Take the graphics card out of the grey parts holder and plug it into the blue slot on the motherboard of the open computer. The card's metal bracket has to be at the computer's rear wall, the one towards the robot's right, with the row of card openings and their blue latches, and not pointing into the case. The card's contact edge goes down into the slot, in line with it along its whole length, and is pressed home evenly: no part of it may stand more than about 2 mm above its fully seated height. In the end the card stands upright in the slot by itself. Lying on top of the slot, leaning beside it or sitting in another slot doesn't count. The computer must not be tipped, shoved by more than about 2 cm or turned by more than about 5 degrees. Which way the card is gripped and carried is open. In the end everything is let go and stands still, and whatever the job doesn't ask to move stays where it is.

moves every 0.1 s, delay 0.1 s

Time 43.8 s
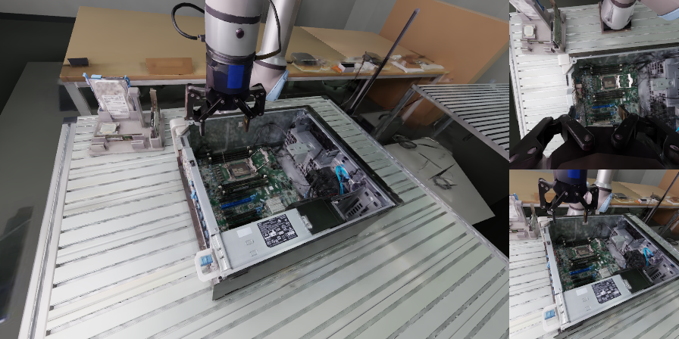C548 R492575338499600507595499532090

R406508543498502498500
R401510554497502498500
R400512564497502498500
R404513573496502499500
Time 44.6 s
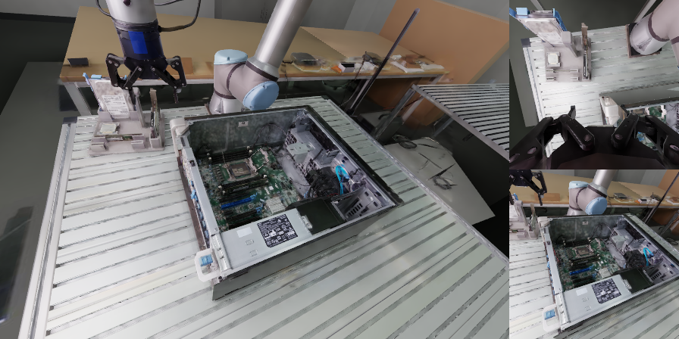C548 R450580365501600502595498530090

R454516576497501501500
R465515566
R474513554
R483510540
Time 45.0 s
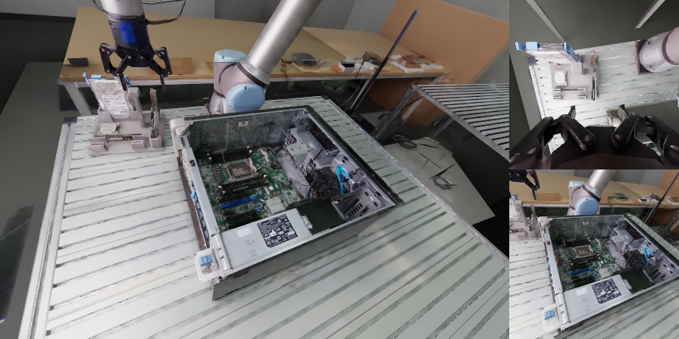C548 R437584383501600500596499529090

R490506526
R494504515
R497502507
R499501503
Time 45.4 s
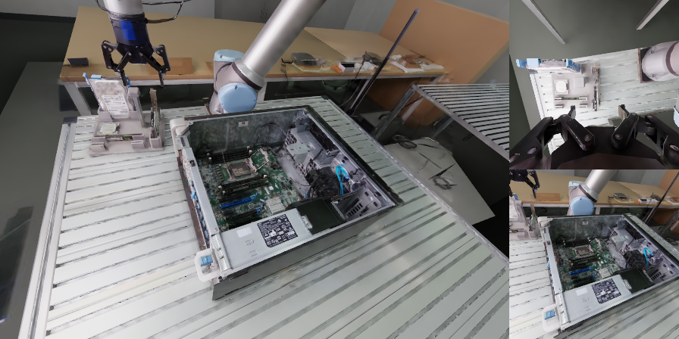C548 R434586391501600499596499529090

hold
hold
hold
R500506500500500501460
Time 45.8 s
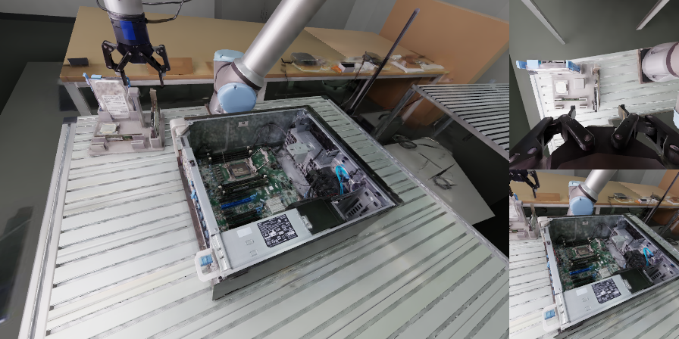C548 R434586391501600499596500529090

R500512500500500501460
R500517500500500501460
R500517500
R500519500500500500460
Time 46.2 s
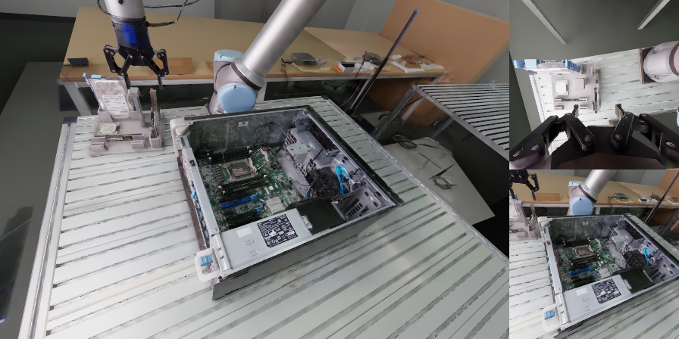C548 R433589391500600499596501529063

R500521500500500500475
R500522500500500500488
R500524500500500500487
R500524500500500500494
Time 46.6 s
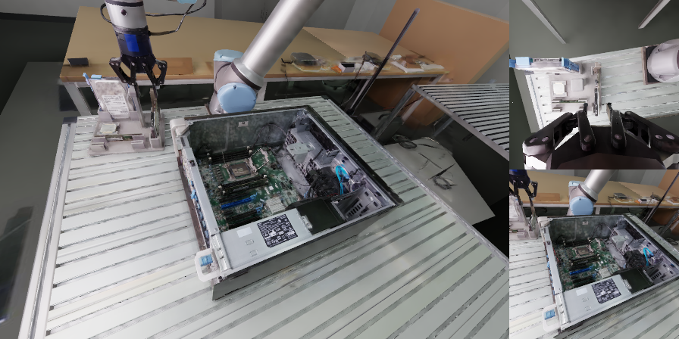C548 R433593391500600499596501529041

R500521500
R500521500
R500522500
R500523500
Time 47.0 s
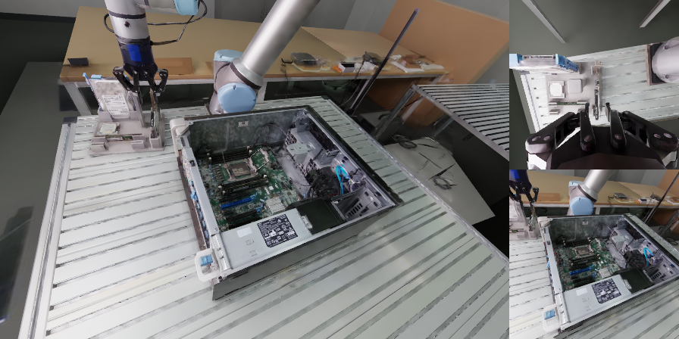C548 R433599391500600499596501529037

R500524500501499499500
R500525500
R500525500
R500519500
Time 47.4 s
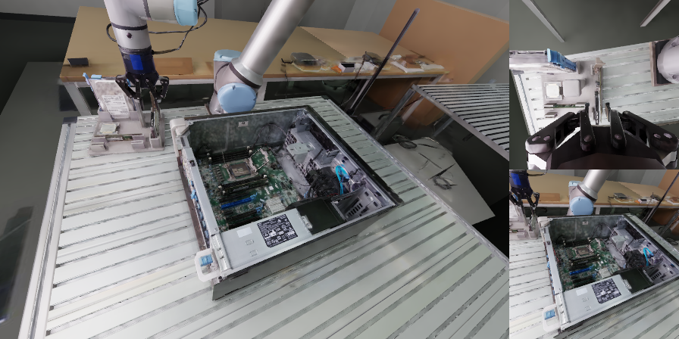C548 R433605391500600499596500529037

R500519500
R500520500
R500522500
R501523500
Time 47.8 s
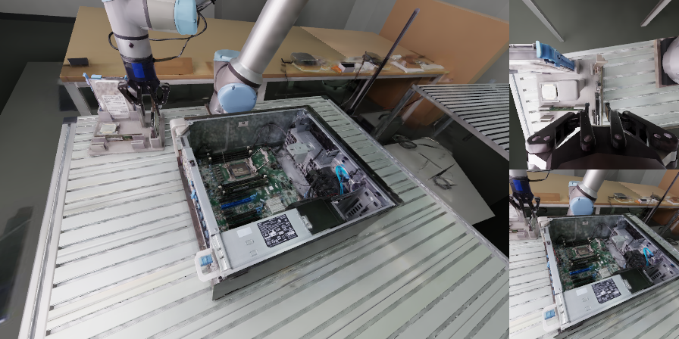C548 R433610391500600500596500529037

R501523500
R501523500
R501518499
R501514499
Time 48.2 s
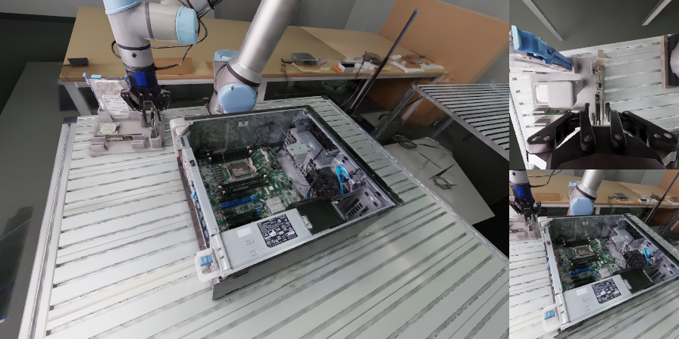C548 R433615391500600500596500529037

R500509499500500500462
R500505500500500500462
R500503500500500500462
hold
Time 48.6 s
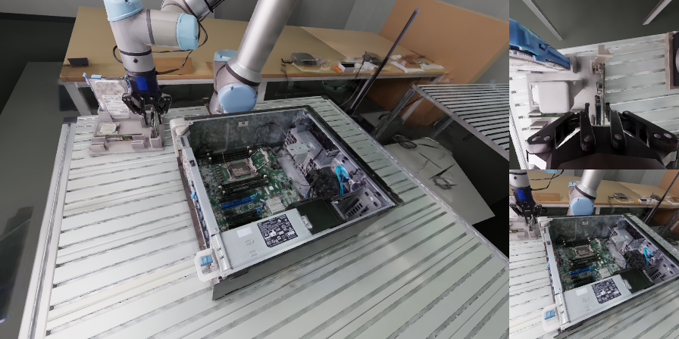C548 R433617391500600500596500529032

R500501500500500500473
R500500500500500500484
R501500500500500500484
R501500500500500500484
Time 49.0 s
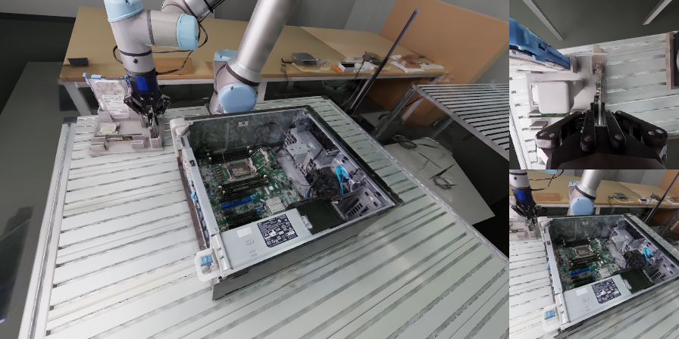C548 R433617391500600500596500529016

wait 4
R501499500500500501490
R502498500499500503490
R502493500
R501488500
R500483500
R499479500
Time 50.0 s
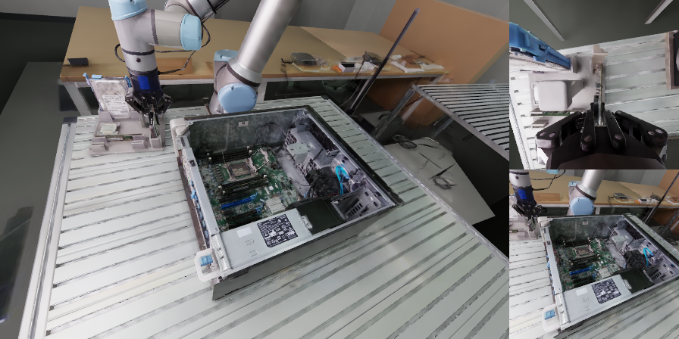C548 R434616391498600499596502529015

R498476500
R498475500
R498480500
R498480500
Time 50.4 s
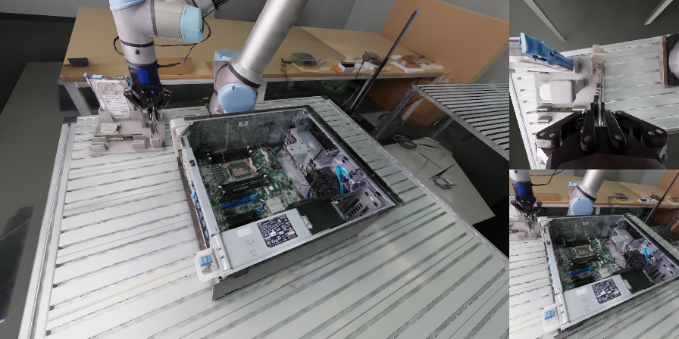C548 R434611391498600499596503529015

R498479500
R498477500
R498476500
R498475500
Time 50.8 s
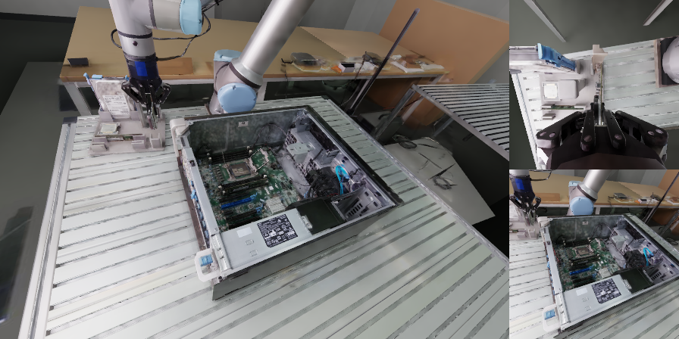C548 R434606392498600499596503529015

R498474500
R499474499
R499477499
R499477499
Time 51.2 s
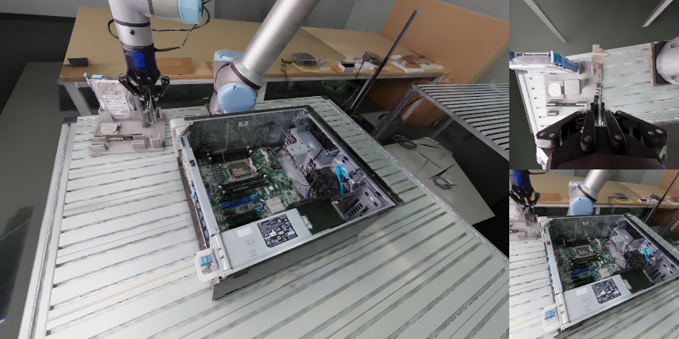C548 R434600392498600499596503529015

R499476500
R498475500
R498474500
R498474500
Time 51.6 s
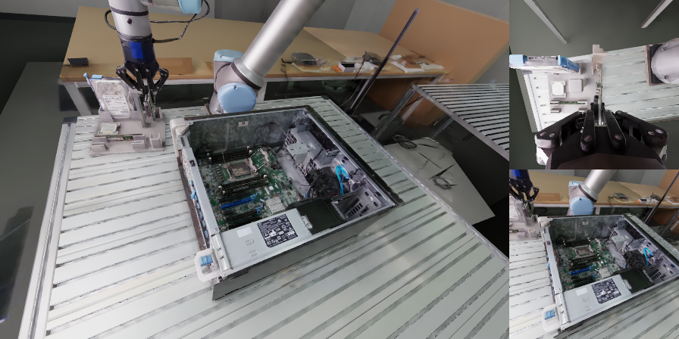C548 R434595391498600499596503529015

R498474500
R499474500
R499477499
R499477499
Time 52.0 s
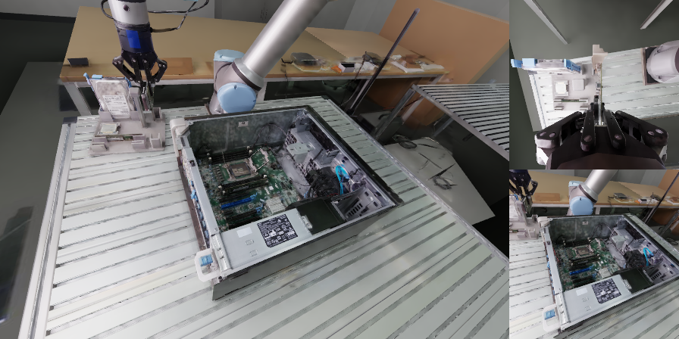C548 R434589392498600499596503529015

R499476499
R498475500
R499474500
R499474500
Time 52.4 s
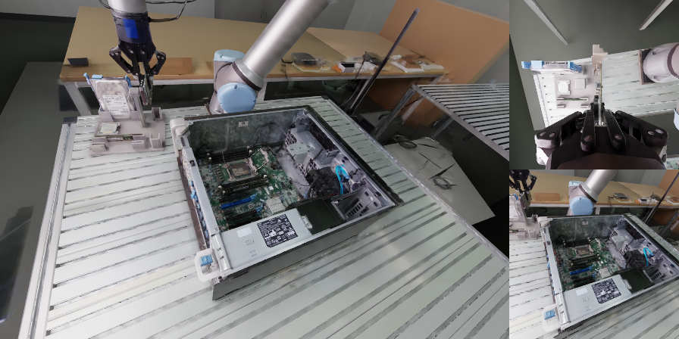C548 R434584391498600499596503529015

R499474500
R498473500
R498477500
R498476500
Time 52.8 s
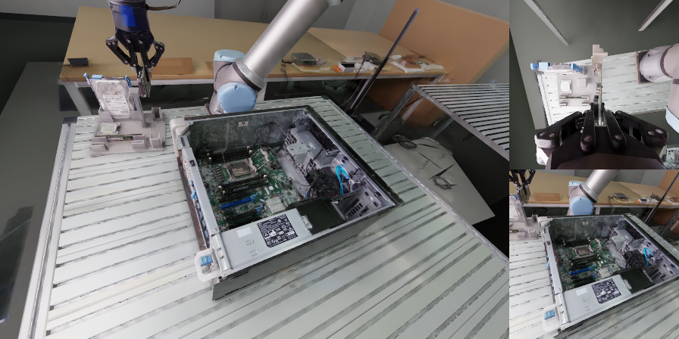C548 R434578392498600499596503529015

R499476500
R499477499
R499482499
R499488499
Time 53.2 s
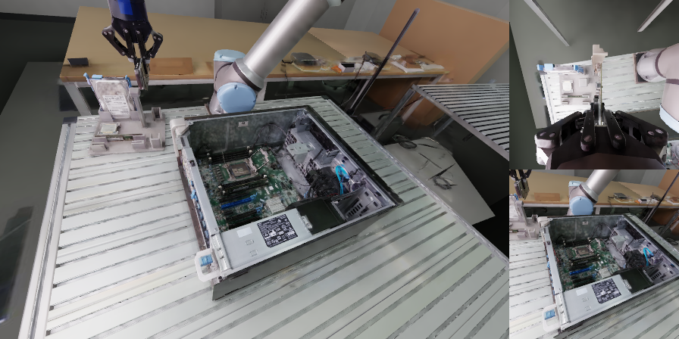C548 R434573392498600499596503529015

R499493500
R499496500
R499497500
R499497500
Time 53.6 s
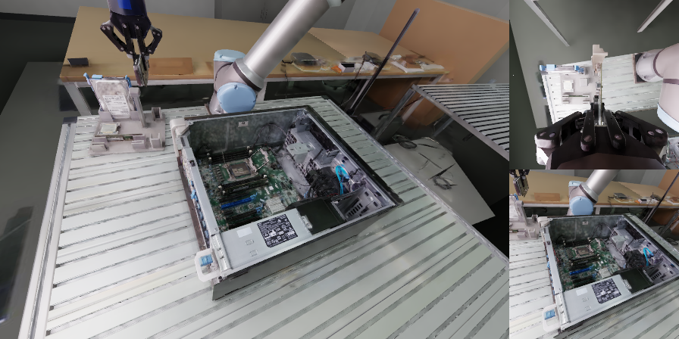C548 R434571391498600499596503529015

R499498500
hold
hold
hold
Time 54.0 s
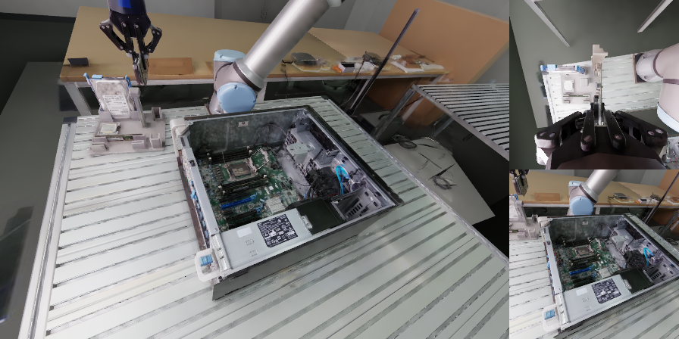C548 R434571391497600499596503529015

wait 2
R500500497500499500490
R502499491500495500490
R505498481501489500490
R509497469501482500490
R514496457501474500490
R521495445501467501490
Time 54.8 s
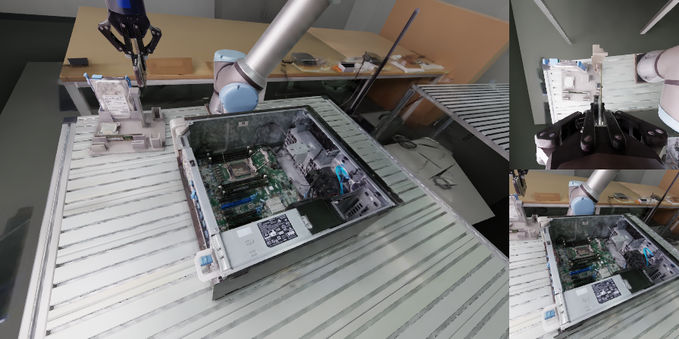C548 R435570386497600499592503539015

R530495433501461501490
R540495424502456501490
R551496416502451501490
R564497412502448502490
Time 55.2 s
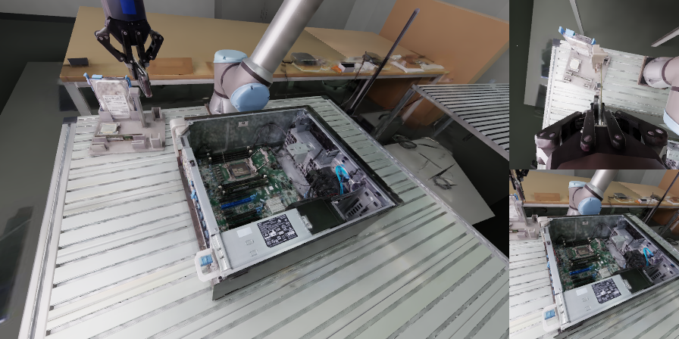C548 R442569370497600499574503567015

R577498410501445502490
R589499411501444502490
R601501415501444502490
R581501438501457502490
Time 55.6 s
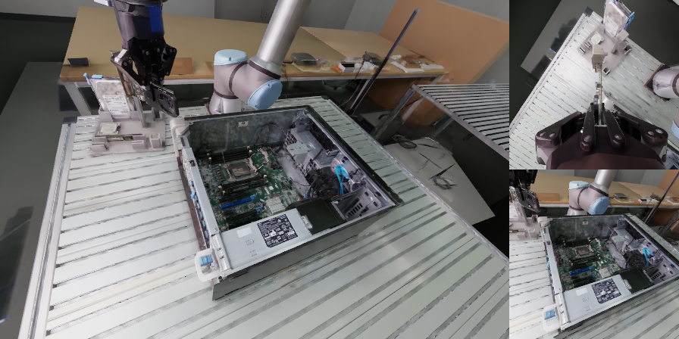C548 R461568348496600498537503593015

R587503444501458502490
R592504451501459502490
R601505454500457502490
R607506459500457501490
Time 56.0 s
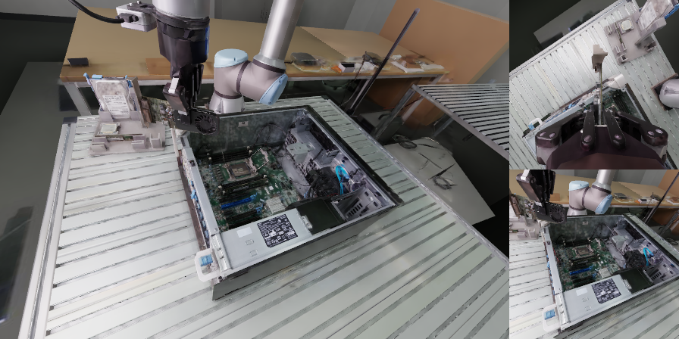C548 R482569335495600497501503600015

R605506467500460501490
R596506475500465501490
R581505483500471501490
R560504489500479501490
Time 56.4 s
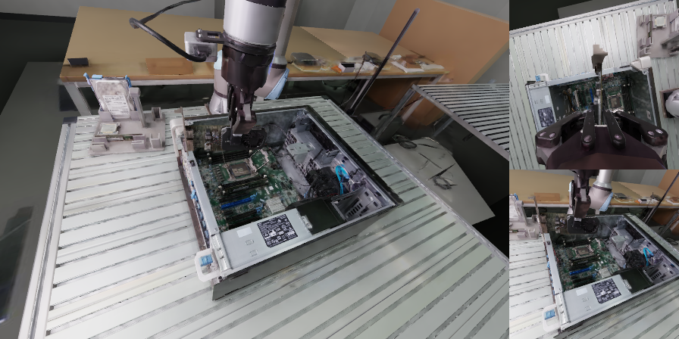C548 R507570327496600496469503595015

R539503494500486501490
R523502497500492501490
R512501499500496500490
R506501499
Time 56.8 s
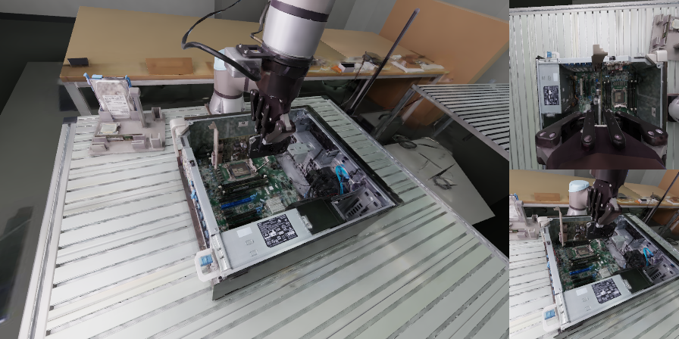C548 R516571326495600495459503591015

R503501500
hold
hold
hold
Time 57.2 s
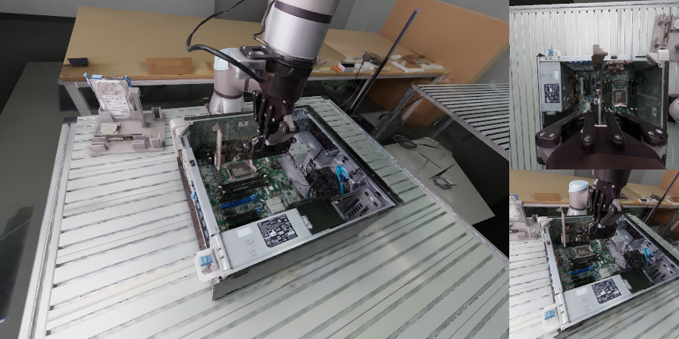C548 R517571326496600495458503591015

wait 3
R498509498
R496533493
R493564489
R491594489
R489612493
R490612500
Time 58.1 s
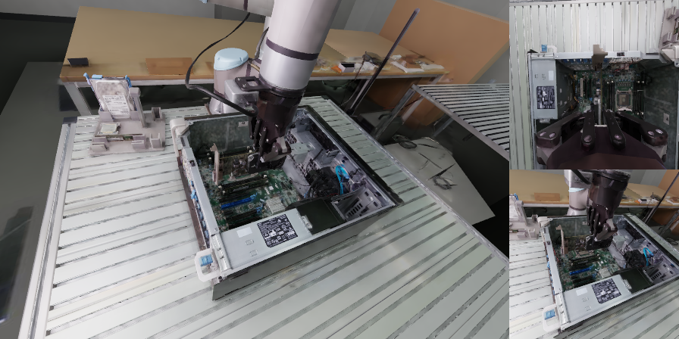C548 R515587323496600495458503591015

R492593505501500501490
R494564506
R496538505
R497519503
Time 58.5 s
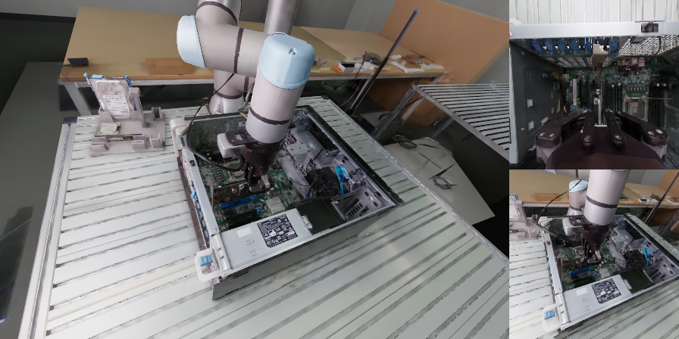C548 R514608324495600496458502591015

R498509502
R498504501
R499501501
hold
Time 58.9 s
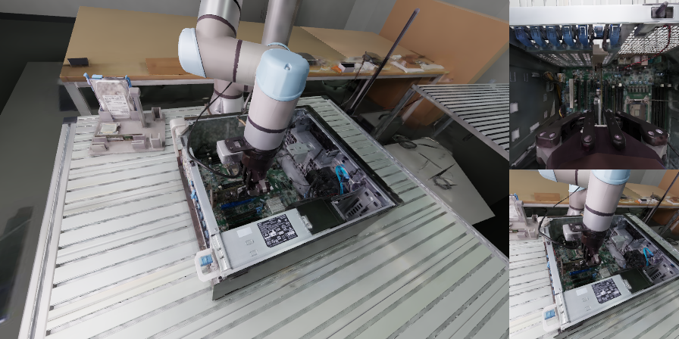C548 R513611324495600496458502591015

hold
hold
hold
hold
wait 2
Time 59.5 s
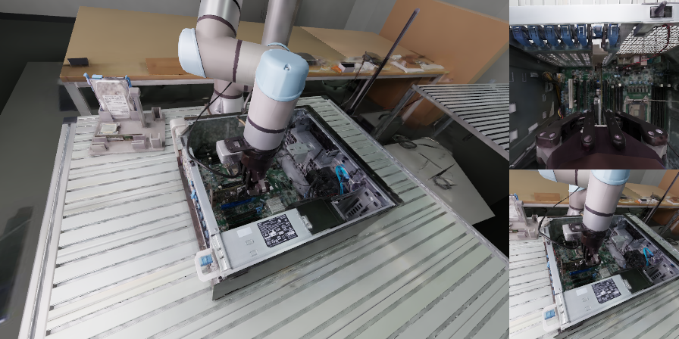C548 R513611325495600496458501591015

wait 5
R499502499
R498503499
R497503498
R496504499
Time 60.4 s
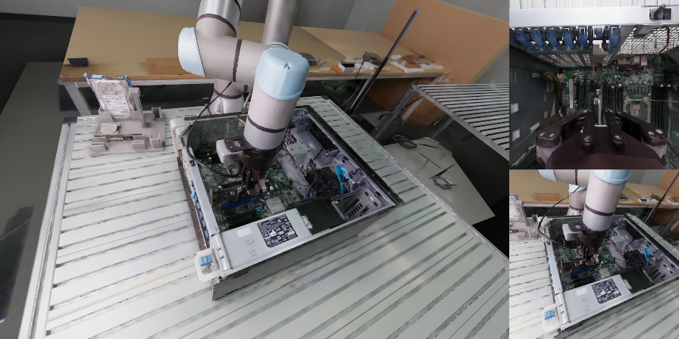C548 R513611324495600496458502591015

R496504499
R496504499
R497504499
R497504500
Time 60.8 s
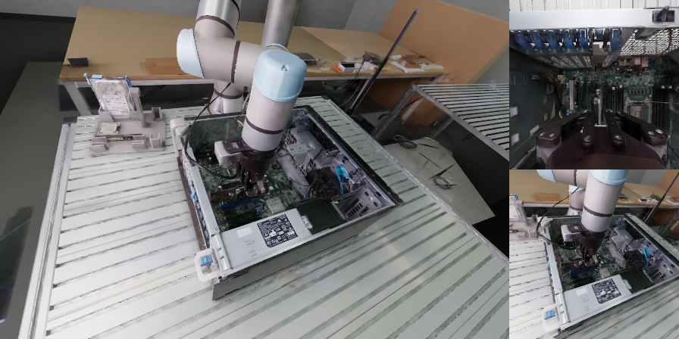C548 R512611323495600496458502591015

R497504500
R497504500
R497504500
R497504500
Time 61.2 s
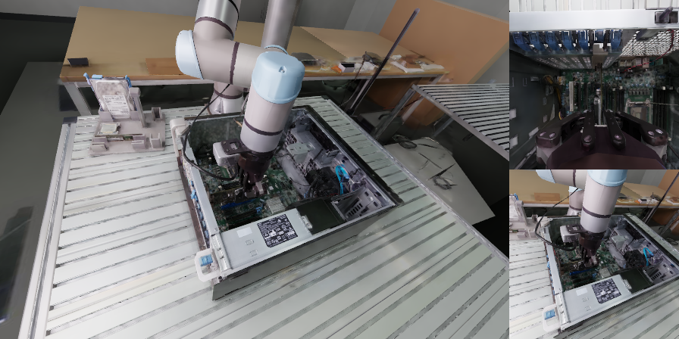C548 R512612323495600496458502591015

R497504500
R497504500
R498503501
R498503501
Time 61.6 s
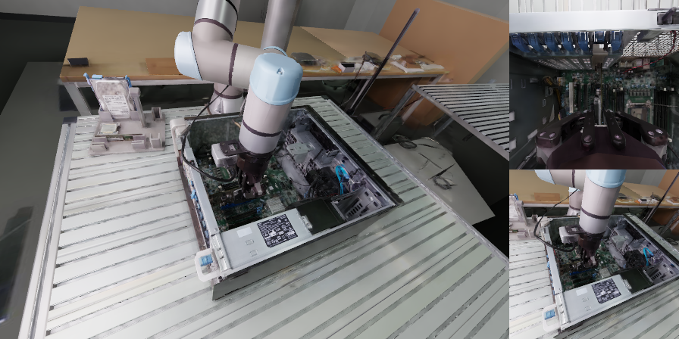C548 R511612323495600496458502591015

R498503501
R499502501
R499502501
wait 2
R500502501
R499503501
R499503501
R499503501
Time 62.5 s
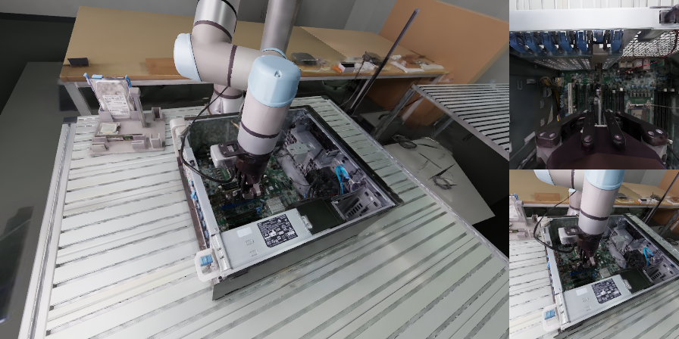C548 R510613323495600496458502591015

R499503501
R500503500
R500502500
R500502500
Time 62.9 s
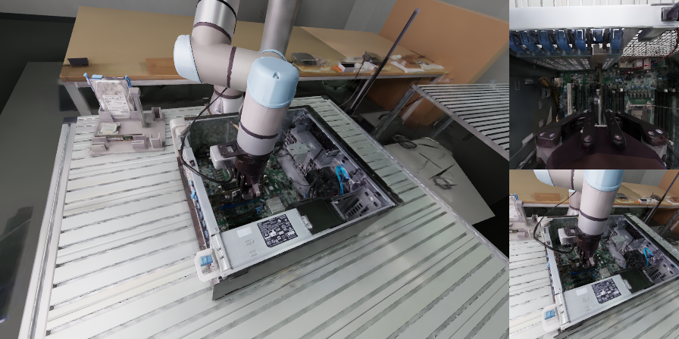C548 R510614323495600496458502591015

R500502500
R501503500
R501503500
R501503500
R501502500
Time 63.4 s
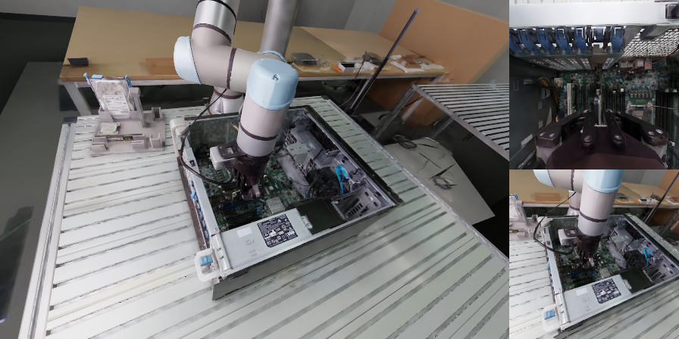C548 R510615323495600496458502591015

R501501499
R501501499
hold
hold
